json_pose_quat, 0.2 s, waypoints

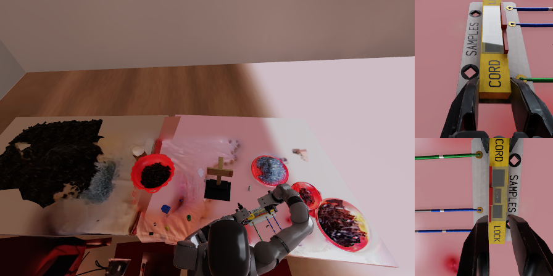R 269 -229 92, -12 22 -97, 92 39 -2, 18. L 240 -151 14, 33 -80 -51, -92 -38 1, 26. Camera -116 58 1077, 65 3 -76, 6 -100 1
{"right": {"position": [0.269, -0.229, 0.092], "rotation": [0.111, -0.547, -0.828, -0.060], "gripper": 0.018}, "left": {"position": [0.240, -0.151, 0.014], "rotation": [0.278, 0.724, -0.480, 0.410], "gripper": 0.026}}

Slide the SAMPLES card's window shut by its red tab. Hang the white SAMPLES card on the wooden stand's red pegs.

{"right": {"position": [0.269, -0.230, 0.145], "rotation": [0.116, -0.546, -0.827, -0.060], "gripper": 0.019}, "left": {"position": [0.239, -0.151, 0.020], "rotation": [0.278, 0.725, -0.478, 0.410], "gripper": 0.014}}
